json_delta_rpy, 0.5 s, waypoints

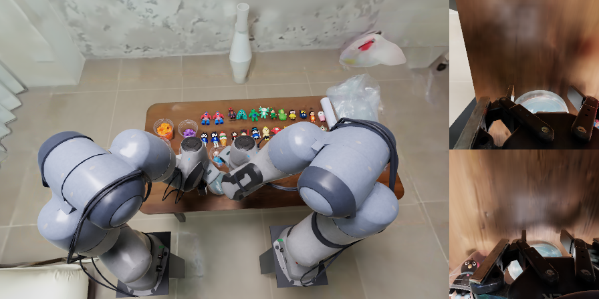R 269 -79 24, -3 4 -100, -100 0 3, 60. L 275 63 21, -3 -5 -100, 100 0 -3, 88. Camera -117 -1 1090, 46 -3 -89, -6 -100 0

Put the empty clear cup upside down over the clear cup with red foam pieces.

{"right": {"position": {"x": 5.6, "y": 10.1, "z": -8.8}, "rotation": {"roll": 0.4, "pitch": 0.3, "yaw": -0.1}, "grip": 0.59}, "left": {"position": {"x": 1.2, "y": -4.5, "z": -4.5}, "grip": 0.59}}
